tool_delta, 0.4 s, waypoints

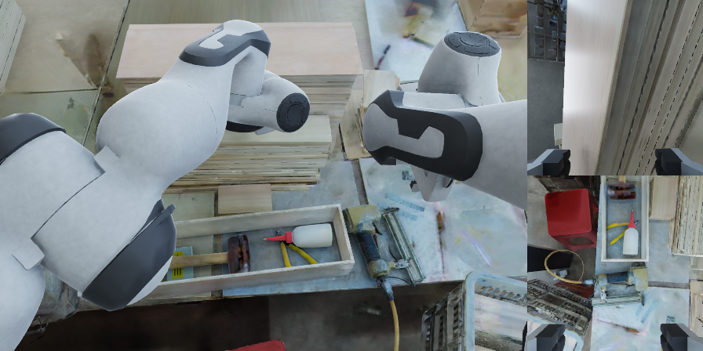R 271 640 439, 0 100 -1, -13 1 99, 67. L -47 676 704, -35 50 79, 19 87 -46, 59. Camera 1059, 0 84 55, 100 0 0

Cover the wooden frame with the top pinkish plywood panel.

R500500500500500500501 L500491502534501499484
